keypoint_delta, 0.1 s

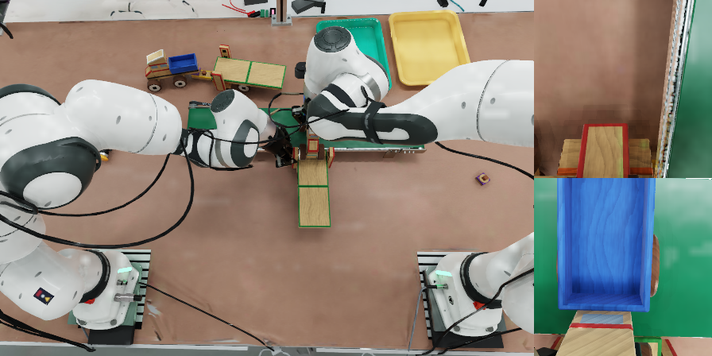R 104 838 440, 0 100 2, 100 0 0, 32. L 44 940 382, 49 87 -5, 0 6 100, 31. Camera 1024, -4 95 31, 100 4 0

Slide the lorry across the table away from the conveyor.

R503502465533500502469500502 L500501502500497471500501533
